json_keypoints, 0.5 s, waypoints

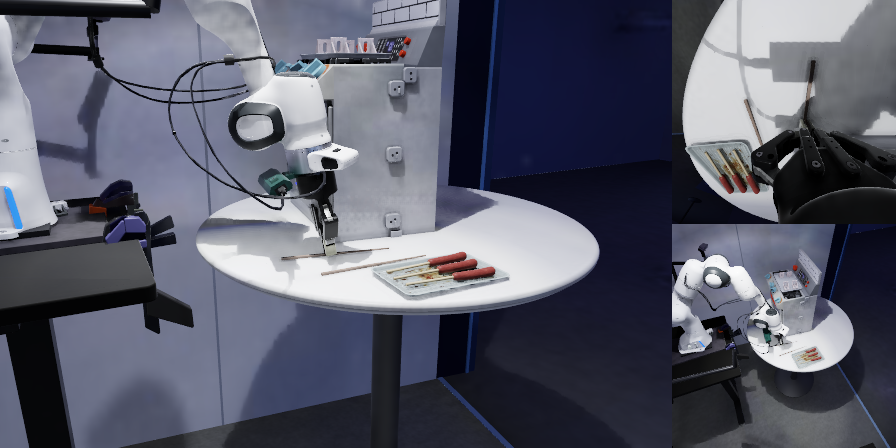R 544 -196 14, 17 -4 -98, 16 99 -1, 7. Camera 134 -1094 367, 41 86 -29, 90 -43 0
{"arm": {"points": [522.7, -191.3, 132.5, 541.4, -209.5, 14.6, 545.8, -182.7, 14.3]}}

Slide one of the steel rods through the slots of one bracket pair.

{"arm": {"points": [503.6, -192.9, 176.4, 522.6, -206.0, 58.2, 524.8, -186.1, 58.0]}}
